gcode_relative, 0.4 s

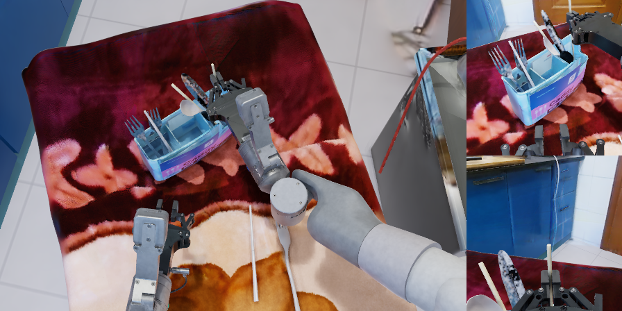R 659 3 170, 96 29 -5, 29 -96 4, 3. L 440 123 174, 87 -24 -42, -26 -96 0, 17. Camera 177 63 1097, 34 -6 -94, -18 -98 0

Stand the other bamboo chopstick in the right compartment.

T1 G91 G1 X0.0 Y-0.3 Z0.7 A0.0 B0.0 C0.0 S18.1
T2 G91 G1 X0.0 Y0.0 Z0.0 A0.0 B0.0 C0.0 S18.3
